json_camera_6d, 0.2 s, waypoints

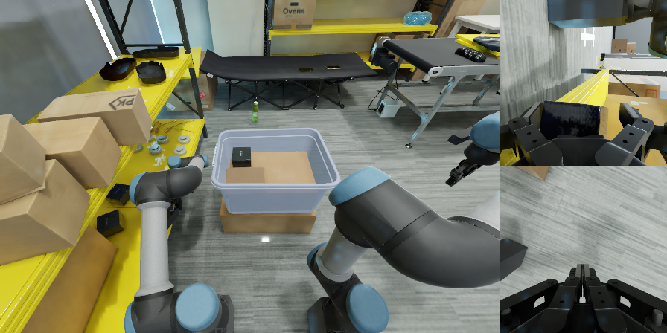R 684 47 684, 2 69 72, 91 -31 27, 1. L -417 256 1123, 4 87 -49, -1 -49 -87, 85. Camera 1240, -2 -69 -72
{"right": {"position": [0.684, 0.047, 0.684], "rotation": [-0.409, -0.651, 0.640, 0.912, -0.307, 0.271], "gripper": 0.001}, "left": {"position": [-0.417, 0.256, 1.123], "rotation": [0.999, -0.035, 0.010, -0.009, -0.488, -0.873], "gripper": 0.085}}

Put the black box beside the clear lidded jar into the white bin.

{"right": {"position": [0.684, 0.047, 0.684], "rotation": [-0.409, -0.651, 0.640, 0.912, -0.307, 0.271], "gripper": 0.000}, "left": {"position": [-0.422, 0.247, 1.108], "rotation": [0.998, -0.064, -0.020, -0.049, -0.488, -0.871], "gripper": 0.064}}
